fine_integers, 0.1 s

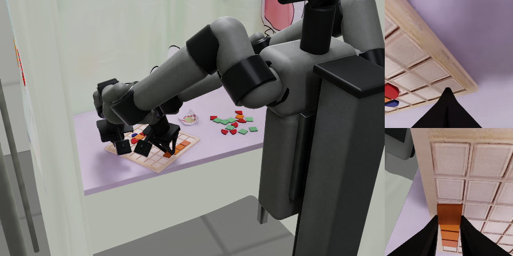R 411 142 25, 2 -28 -96, 89 43 -11, 24. L 539 274 18, 36 -3 -93, 9 100 0, 0. Camera -724 656 867, 76 -40 -52, -46 -89 0
41082,14183,2494,15507,25145,-3519,2400,53878,27400,1773,1220,27736,-227,0

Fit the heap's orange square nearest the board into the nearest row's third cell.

40993,14339,2498,15462,25207,-3384,1997,53768,27457,1577,1219,27845,-218,0
